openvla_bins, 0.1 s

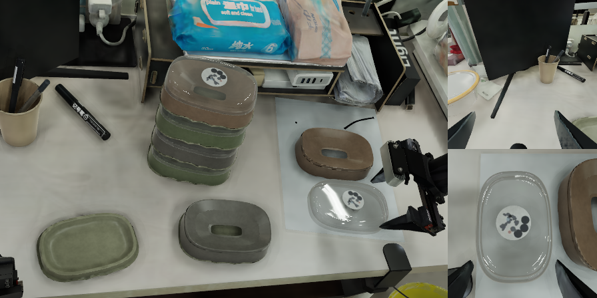R 267 89 965, -70 44 57, 1 -79 62, 87. L -324 109 647, -31 -70 64, 93 -8 37, 88. Camera 772, 21 -61 -76

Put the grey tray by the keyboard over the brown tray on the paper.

126 125 124 129 129 128 255 128 128 128 128 128 128 255
